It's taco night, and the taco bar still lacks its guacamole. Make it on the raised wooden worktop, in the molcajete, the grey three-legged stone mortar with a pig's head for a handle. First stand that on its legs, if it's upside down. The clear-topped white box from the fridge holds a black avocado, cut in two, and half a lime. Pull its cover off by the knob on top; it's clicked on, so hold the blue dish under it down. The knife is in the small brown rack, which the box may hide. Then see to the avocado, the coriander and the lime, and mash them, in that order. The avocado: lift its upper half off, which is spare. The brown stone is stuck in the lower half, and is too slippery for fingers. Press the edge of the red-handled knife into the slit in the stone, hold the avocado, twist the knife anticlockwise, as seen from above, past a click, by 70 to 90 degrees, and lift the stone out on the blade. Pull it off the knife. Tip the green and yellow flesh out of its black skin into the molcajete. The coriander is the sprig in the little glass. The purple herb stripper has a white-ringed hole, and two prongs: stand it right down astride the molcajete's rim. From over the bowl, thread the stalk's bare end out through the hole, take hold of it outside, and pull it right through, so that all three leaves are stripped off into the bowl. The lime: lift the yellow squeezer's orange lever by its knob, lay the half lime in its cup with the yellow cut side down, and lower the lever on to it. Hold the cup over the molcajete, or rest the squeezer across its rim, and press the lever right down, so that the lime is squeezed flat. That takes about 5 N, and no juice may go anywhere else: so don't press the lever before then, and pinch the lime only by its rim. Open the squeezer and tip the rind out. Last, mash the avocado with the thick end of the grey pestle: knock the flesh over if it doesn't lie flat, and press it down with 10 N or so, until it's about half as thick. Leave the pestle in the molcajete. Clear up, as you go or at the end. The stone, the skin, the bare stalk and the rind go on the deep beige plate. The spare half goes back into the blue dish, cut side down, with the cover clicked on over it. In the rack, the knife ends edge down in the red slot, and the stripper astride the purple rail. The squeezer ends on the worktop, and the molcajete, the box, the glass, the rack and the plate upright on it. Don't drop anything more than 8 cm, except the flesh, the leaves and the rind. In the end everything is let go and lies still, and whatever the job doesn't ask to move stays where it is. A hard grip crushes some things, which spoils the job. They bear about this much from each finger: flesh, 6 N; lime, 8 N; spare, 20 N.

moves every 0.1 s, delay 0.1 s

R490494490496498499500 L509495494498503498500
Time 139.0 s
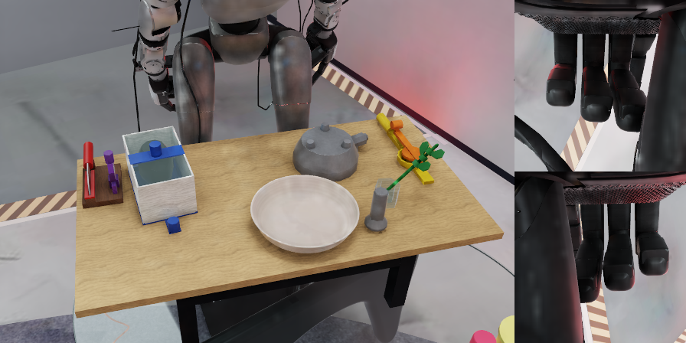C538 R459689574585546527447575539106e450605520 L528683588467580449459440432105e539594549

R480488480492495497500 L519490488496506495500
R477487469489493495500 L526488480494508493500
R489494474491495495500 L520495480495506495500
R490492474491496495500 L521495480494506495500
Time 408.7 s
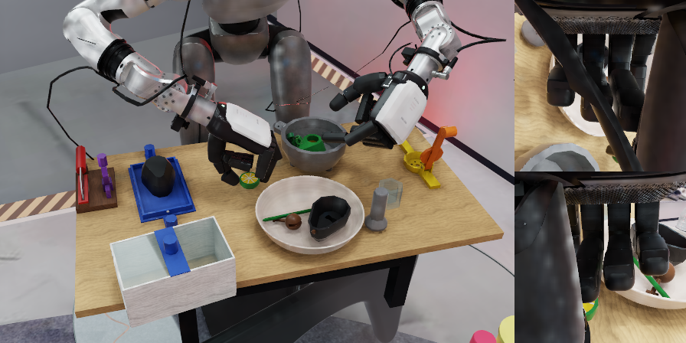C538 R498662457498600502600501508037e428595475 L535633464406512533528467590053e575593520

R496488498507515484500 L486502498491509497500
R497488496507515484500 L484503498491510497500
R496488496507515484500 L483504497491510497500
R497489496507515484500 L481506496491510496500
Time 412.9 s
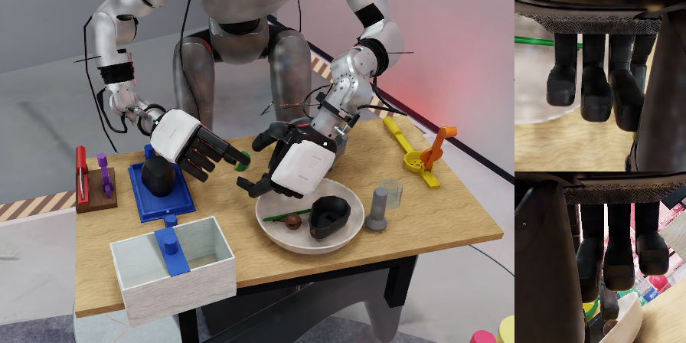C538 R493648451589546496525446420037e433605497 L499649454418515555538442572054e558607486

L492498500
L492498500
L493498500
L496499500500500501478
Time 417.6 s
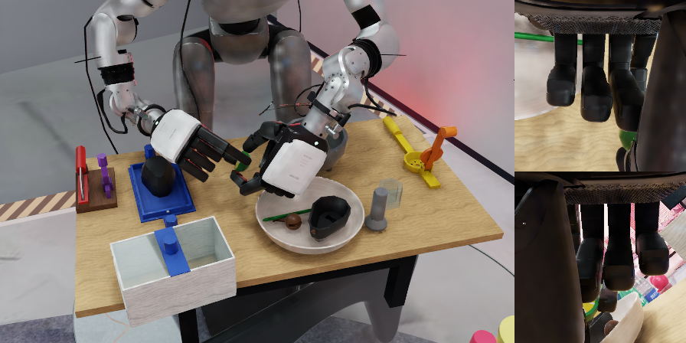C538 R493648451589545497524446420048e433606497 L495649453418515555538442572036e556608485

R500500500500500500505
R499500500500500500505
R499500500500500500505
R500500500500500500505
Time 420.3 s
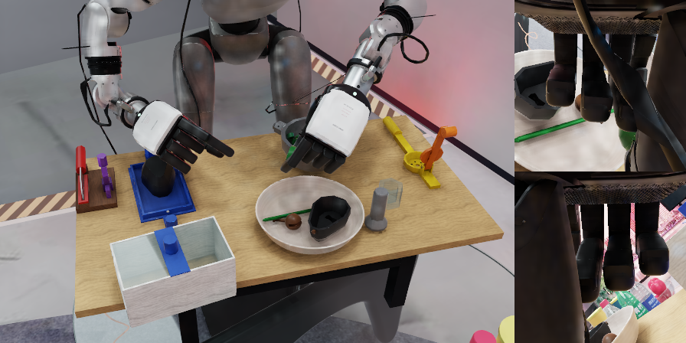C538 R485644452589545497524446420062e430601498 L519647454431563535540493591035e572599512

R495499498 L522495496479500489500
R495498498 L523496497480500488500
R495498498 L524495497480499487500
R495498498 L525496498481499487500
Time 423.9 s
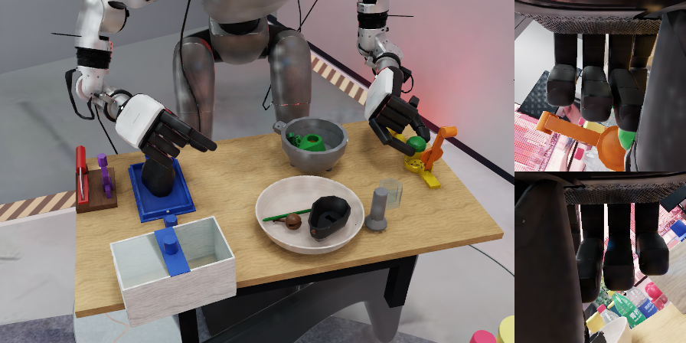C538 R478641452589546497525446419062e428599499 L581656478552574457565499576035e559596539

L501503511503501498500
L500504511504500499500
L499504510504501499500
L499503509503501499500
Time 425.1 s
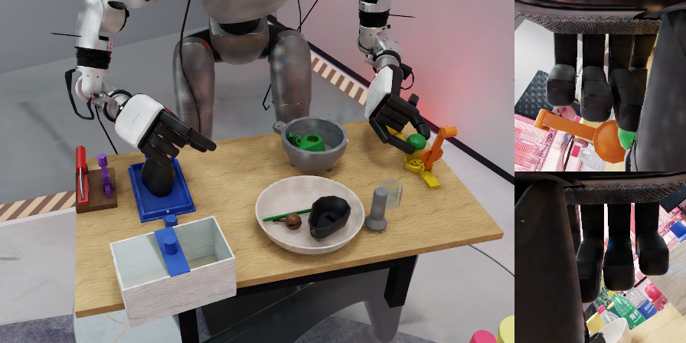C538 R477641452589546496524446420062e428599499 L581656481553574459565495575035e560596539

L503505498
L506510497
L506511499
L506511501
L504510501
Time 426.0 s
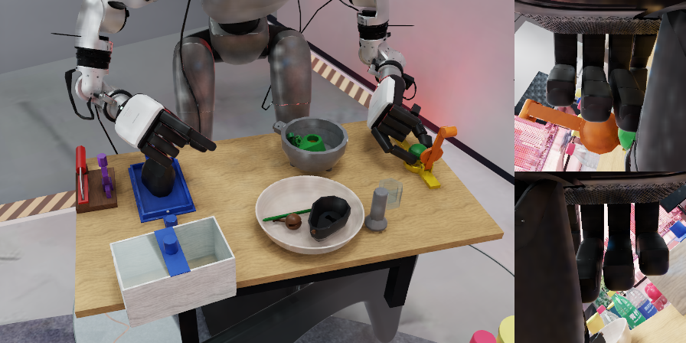C538 R477641452589546496524446420062e428599499 L583662479553573458566495575035e558602535

L502509500
L503507501
L502504502
L502503502
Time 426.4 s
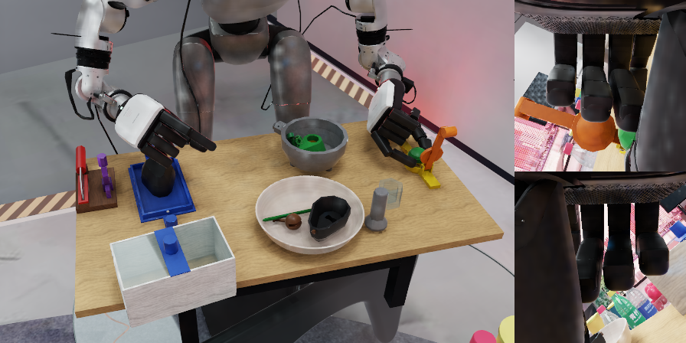C538 R477641452589546496524446420062e428599499 L583663479553573457566496575035e557604533

L502503502
L502503502
L502503502
L502503502
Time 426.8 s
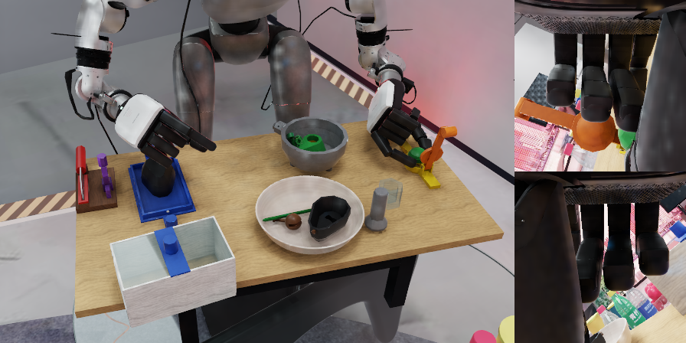C538 R477641452589546496524446420062e428599499 L583663479553573457566496575035e557604533

L501502501
hold
hold
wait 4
L500501501501500500535
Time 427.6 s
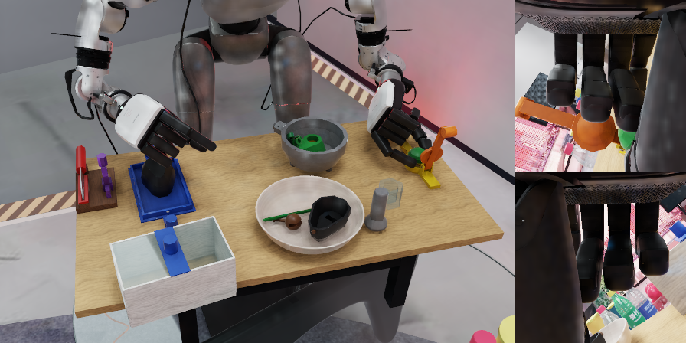C538 R477641452589546496524446420062e428599499 L583663479553573457566496575035e557604533

L500501501501500500535
L499501500501500501519
L497501498500501501507
L496501498500501501506
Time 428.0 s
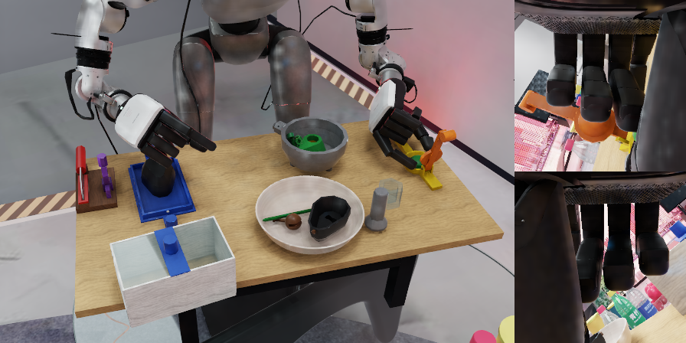C538 R477641452589546496524446420063e428599499 L584663479554573458565495576053e557604533

L496502499500501501506
L496501498500501501506
L492488502500501501506
L488474506500501502506
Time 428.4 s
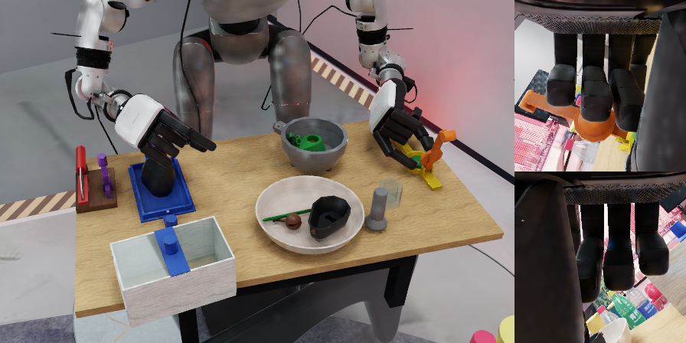C538 R477641452589546496524446420063e428599499 L585663480554574460564494577054e559600535

L486472516505503506505
L485476518507504509505
L488486519510505512494
L490494519512504514494
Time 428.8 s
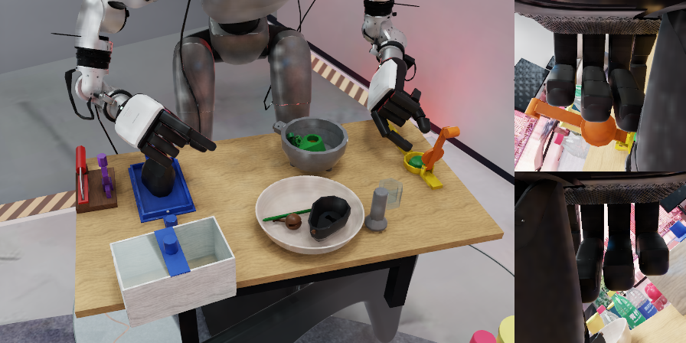C538 R477641452589546496524446420063e428599499 L582657489548582469566490575055e563589541

L495497515512504514495
L495499512512506515500
L495500507512507515500
L496501505512508514500
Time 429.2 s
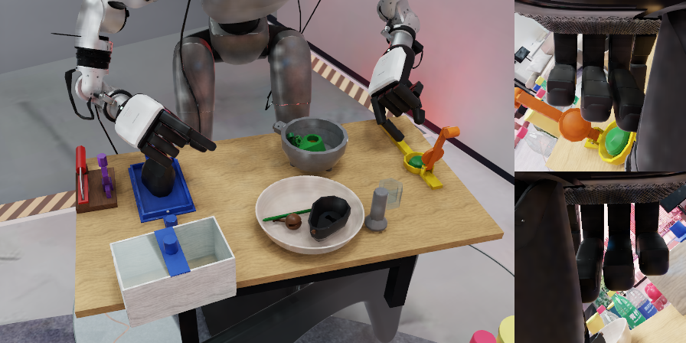C538 R477641452589546496524446420063e428599499 L581658496533593483572488569054e570578539

L496502500512509514500
L497503497512510514500
L499504494512511513500
L500504493511510512500
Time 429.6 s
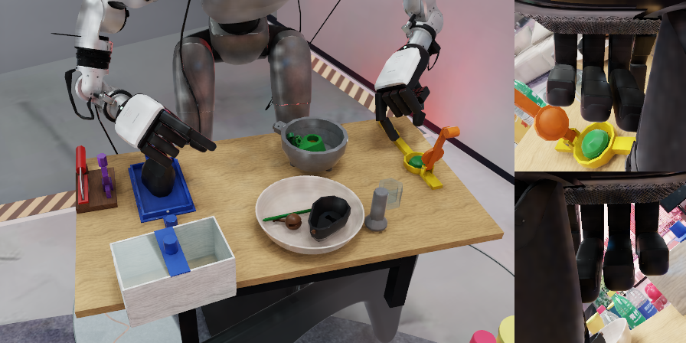C538 R477641452589546496524446420063e428599499 L581659496515599496581490558054e576574531

L499503497508507509500
L499502499507506506500
L498502497506506505500
L499502494505508505500
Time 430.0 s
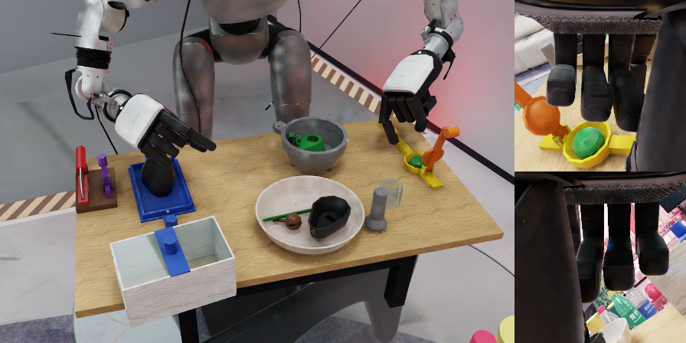C538 R477641452589546496524446420063e428599499 L581661494505600506585492551054e578575525

L499503495505508505500
L501502498505507504500
L500501501503504502500
L500499502
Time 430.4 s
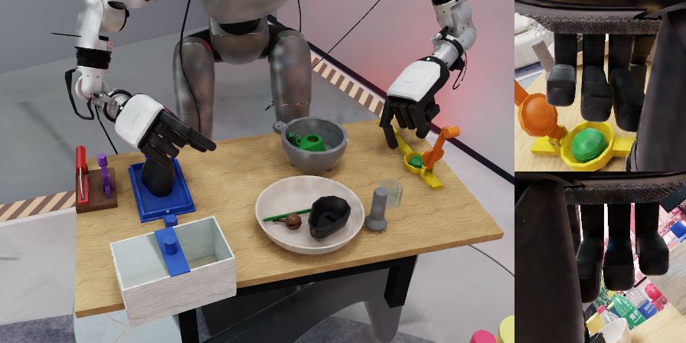C538 R477641452589546496524446420063e428599499 L581662492501599512589494545054e579577521

L499497499
L499497496497502500500
L500497494497502500500
L500497495497502500500
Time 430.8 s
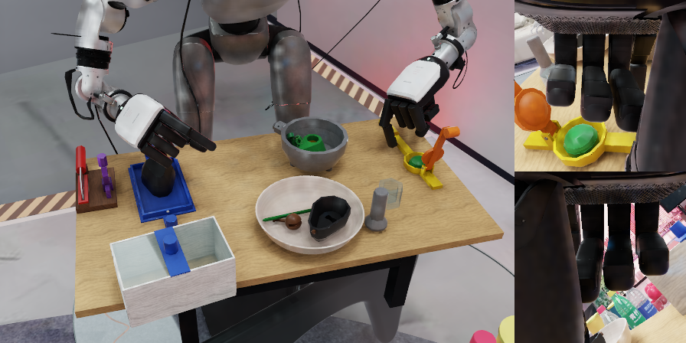C538 R477641452589546496524446420063e428599499 L581663493500599514589493544054e579578521

L500498497
L501499499
hold
hold
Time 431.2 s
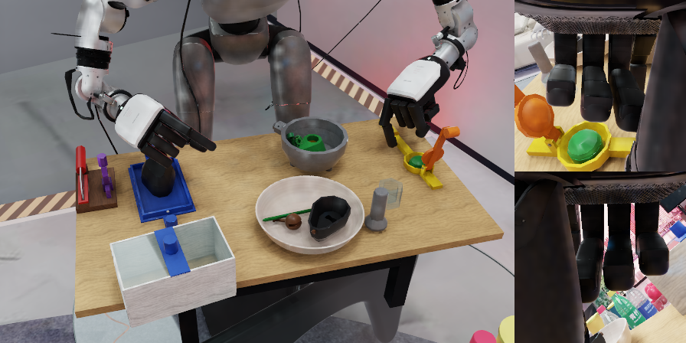C538 R477641452589546496524446420063e428599499 L581662492500599512590495543054e579578521

hold
hold
R502489491500503501500 L499504499
R504478482499505502500 L499508499501499500500
R506477471498512504500 L498511500
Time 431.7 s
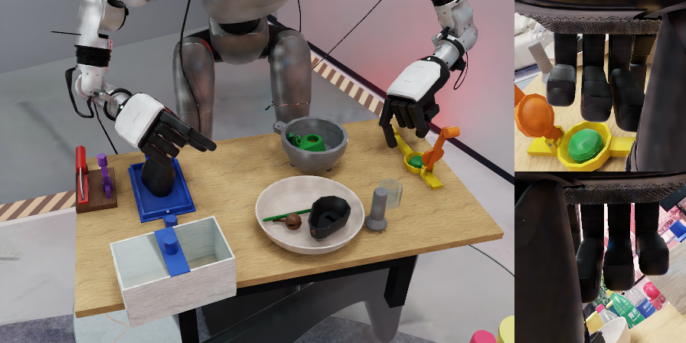C538 R478640451588547496524447419063e428598500 L581662491500599511590495543054e579579521

R507482464497517506500 L499513502502498499500
R506489463498521507500 L499514503
R505492463499521507500 L499514502
R504494463500522506494 L500509502502499499460
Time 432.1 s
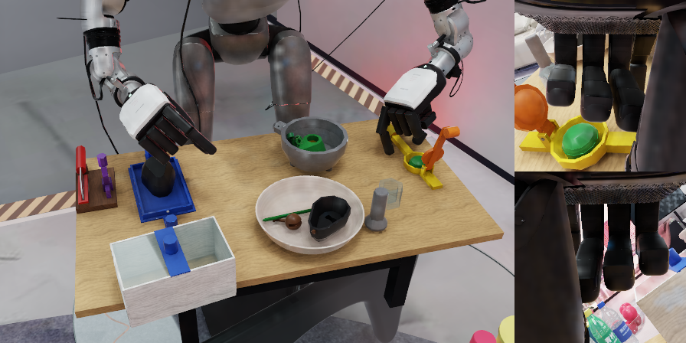C538 R480635439581554476510447416063e429594508 L579667490500599511589495545054e578582521

R503495465501521506494 L501505504502499499460
R503496466503521505486 L504488505501498498477
R503498467504520504488 L501473504498496499493
R502499467505520503495 L498467498491491499493
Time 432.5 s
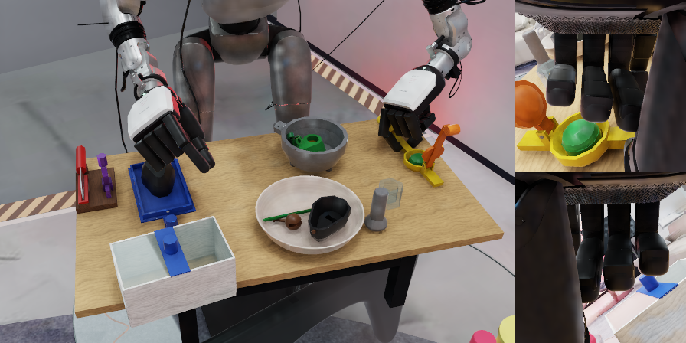C538 R480634427569558457489450414054e436601512 L581665496502599516589491546015e578580523

R500499468505520503500 L494469484483486500493
R497499469507520502500 L494474482480484499493
R495499470508519501500 L494476486480484498493
R492500471511518499500 L488475488480483499493
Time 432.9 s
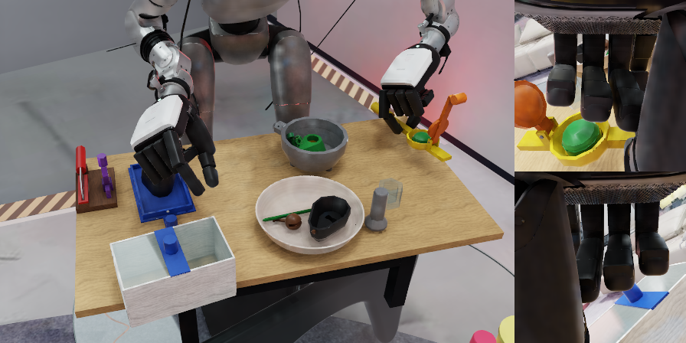C538 R480635415558563448469457415054e447612507 L578656495502600499580499560015e577571528

R489501472512518498500 L482474491481484499493
R487501477512515498500 L472475491486488500493
R486502482512513498500 L466478493490492499493e486491523
R487501486511510498500 L461481494493495500493e486492520
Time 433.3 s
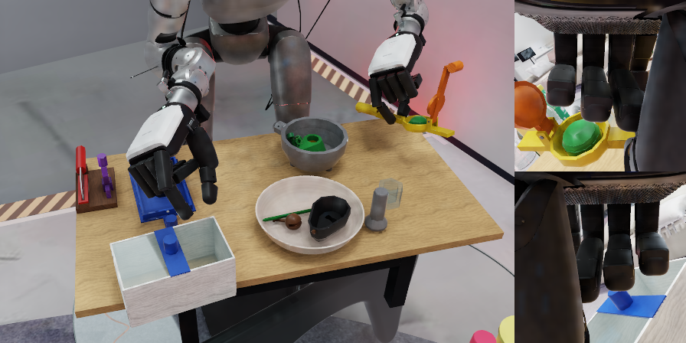C538 R478636407551568448455470416054e455620496 L572650494504599485570508571015e574569535

R487501486511509498500e511505466 L457484494497500501493
R486502487511508497500e509502466 L455487494501505501493
R485501486510508497500 L453489497505506502493
R483501486511508497500 L451491498507508502493
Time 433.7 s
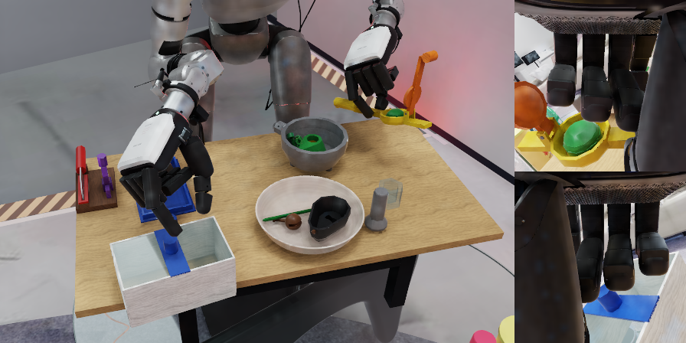C538 R474638402550574455447485417054e458621484 L559646493505599484570508571015e572566538

R483502486512508496500 L450492497509510503493
R485502488511507497500e501492470 L455493497508510503493
R492500493506504498500e507498486 L458495498509509503493
R495496495 L461497499509509503493
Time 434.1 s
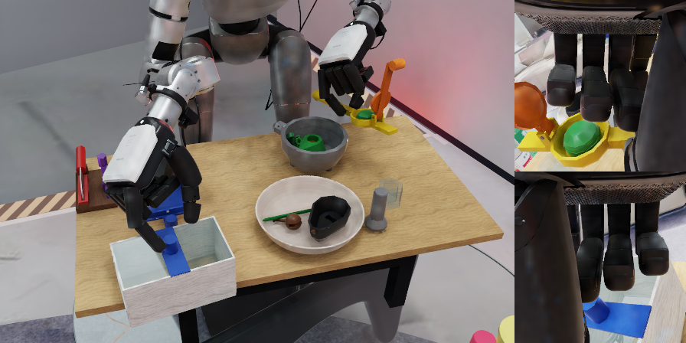C538 R470641398551579464440502420054e457619473 L545645492504600495578500563015e574564534

R497491495 L462497499509509504493
R499491495497501501500 L472496499506506504493
R501491496497501500500e513504503 L476497499505505503493
R501491496497501500500e516505504 L478497499505504503493
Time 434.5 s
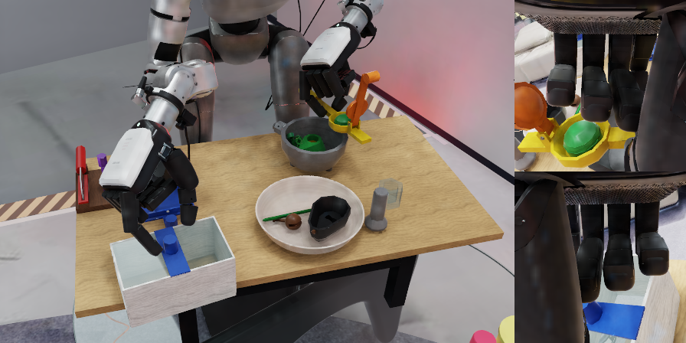C538 R469641398550579464440502420054e458619473 L538645492503600504583495556015e576564530

R499492496497500501500 L478497499504505503493
R496493496497500502500 L480496500504504503493
R501497499 L482497500503503503493
R503499500 L482496500503503503493
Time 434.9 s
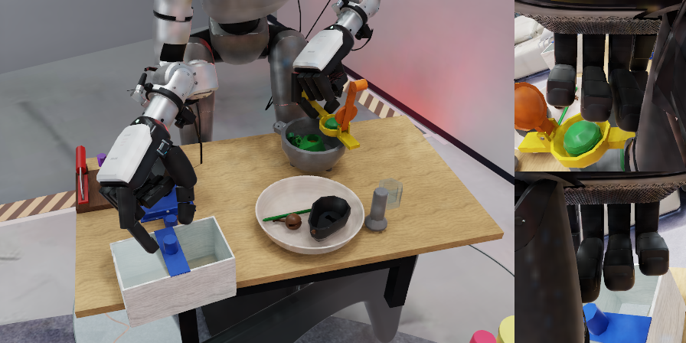C538 R468639397549578462439499420054e461620473 L534646491504600509586492551015e577565529

R503501501e511503504 L482496500503503503493
Re511503504 L482495500503503504493
L485495500502502504493
R498499499 L489495501502500504493
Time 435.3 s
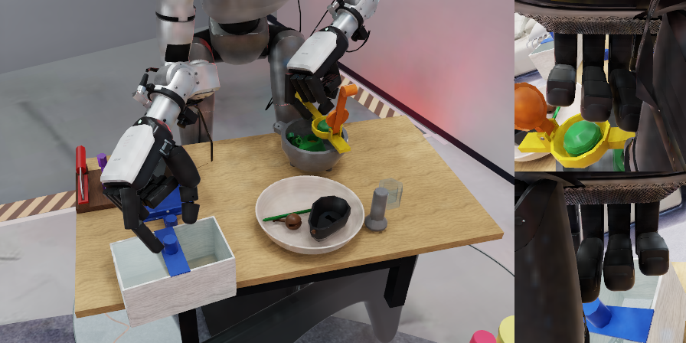C538 R469639397550578461440499420054e464621475 L531647491504599512588491546015e577567528

L491495500501499503493
L491494499500499503493
L491494499500499503493
L491494499500499503493
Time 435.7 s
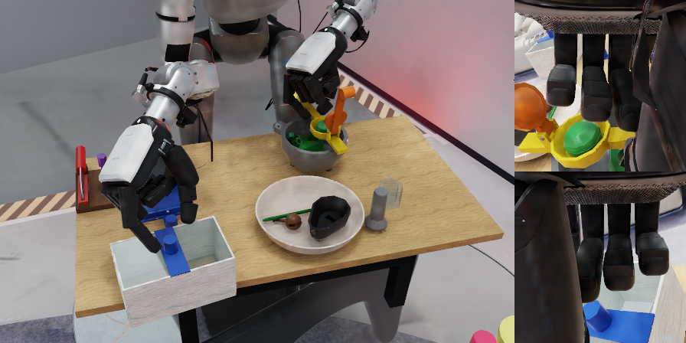C538 R469639397550578462440499420054e464621475 L530647491503599513588491547015e577567528

L493495499
L496497499
L498498499
hold
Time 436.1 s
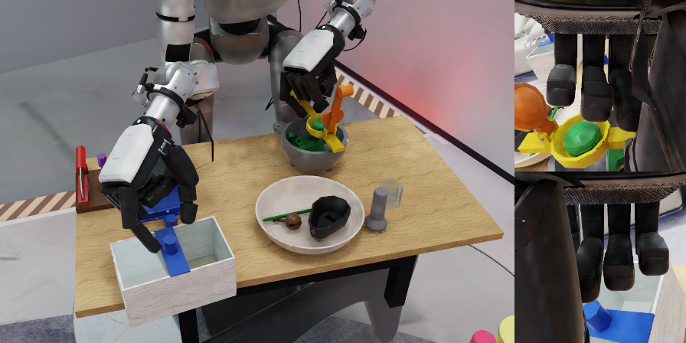C538 R469639397550578462440499420054e464621475 L528646491501599513588493547015e577567528

hold
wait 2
R500504500 L499506500
R499509500501500501500 L498512500
R500513500 L499516502
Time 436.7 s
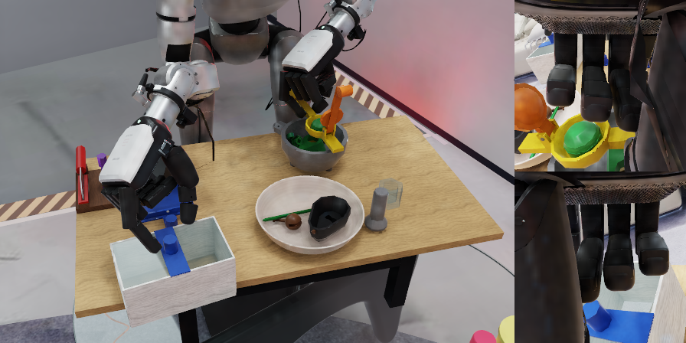C538 R469639397550578461440499420054e464621475 L528646490501599512588494548015e577568529

R500515501 L500516506
R500515501 L501514506
R500514501 L501511504
R500510501 L501507503501501500540
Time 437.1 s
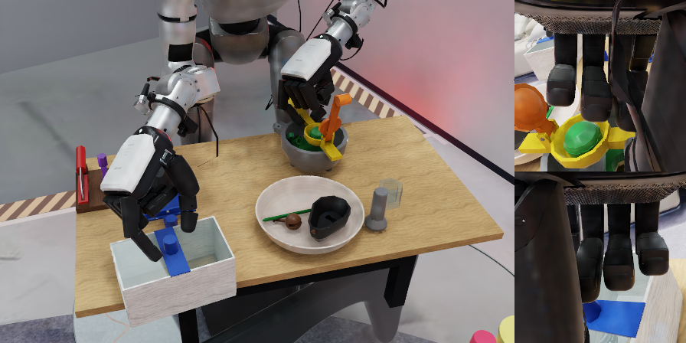C538 R469644397549578462439499420054e465622477 L527650490501599512588494548015e575572532

R501505501 L501505503501500500540
L501503503501500500530
L501503503501500500515
L501502503501500500509
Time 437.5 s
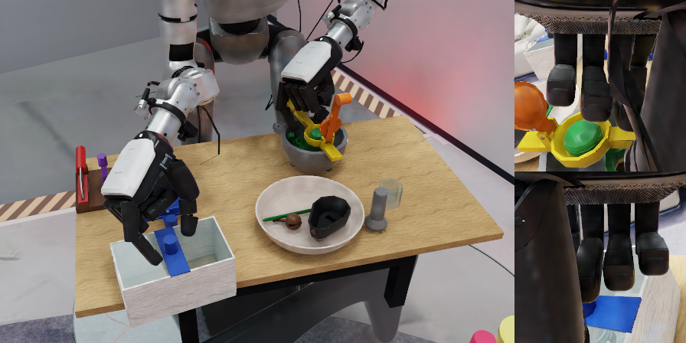C538 R469646397549578462439499420054e466622478 L528651490501599511588494548042e575573533

L501502503501500499505
L501501502501500500505
L500501501501500500505
L501490501501500500505
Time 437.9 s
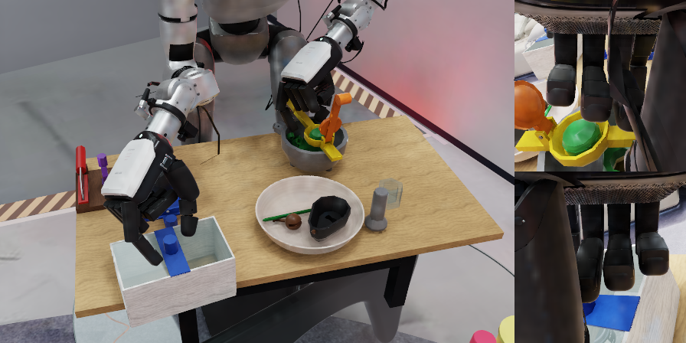C538 R469646397549579462440500420054e466622478 L528651490501599512588494547044e575573532

L500479501501499500505
L511476499496495503505
L521478493489489506505
L533487493485485508505
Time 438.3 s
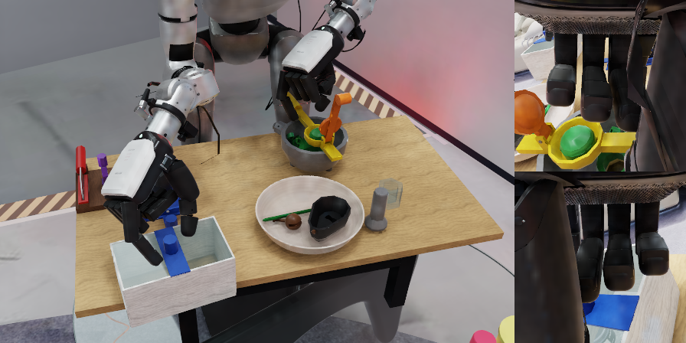C538 R469646397549579462440500420054e466622478 L529646494498599514587495549044e576567530

L540494494483483508505
L529499497489489504505
L526500502491490504505
L523499503492491505505
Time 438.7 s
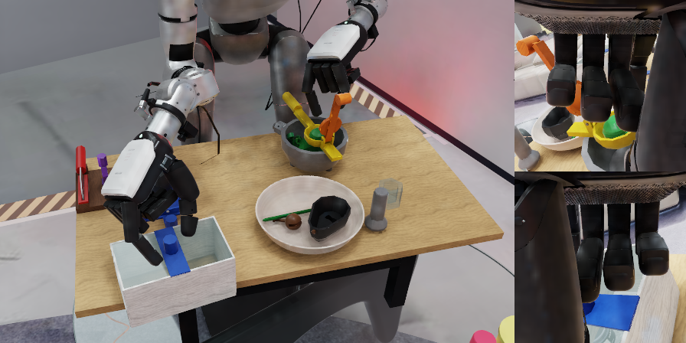C538 R469646397549579462440500420054e466622478 L539643492488599495578513561044e574565534

L526501504492489505505
L518502504496494503505
L515502504497495503505
L513501504497495503505
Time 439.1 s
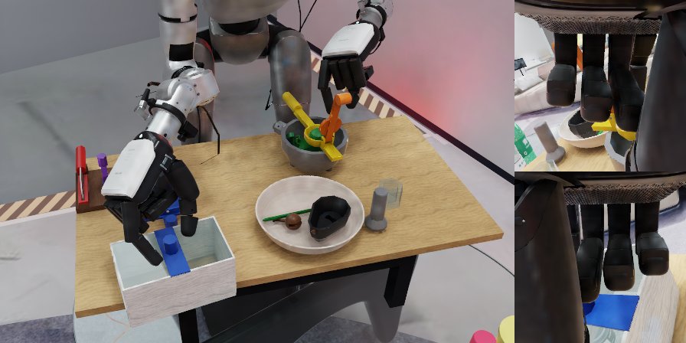C538 R469646397549579462440500420054e466622478 L545643493484598486571522568044e573566537

L514502504497494502505
L513502504497495502505
L512502504498496502505
L512502504498496502505
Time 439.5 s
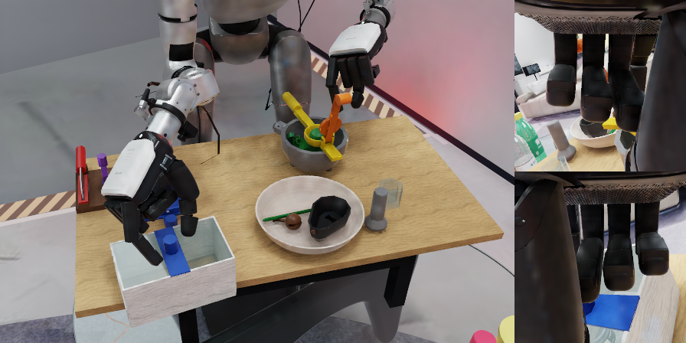C538 R469646397549579462440500420054e466622478 L548643494480596480565528570044e571568538

L512501504498496501505
L511501503498496501505
L508502502499498500505
L505502501500499499505
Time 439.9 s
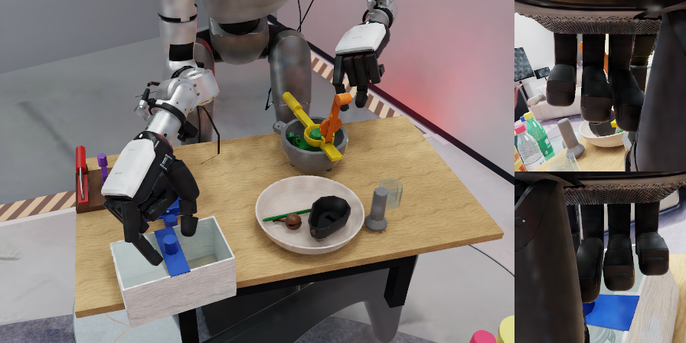C538 R469646397549579462440500420054e466622478 L550644494479595476562532572044e571569539

L504502501501499499505
L504501502501499499505
L504501502501499499505
L503501501501499499505
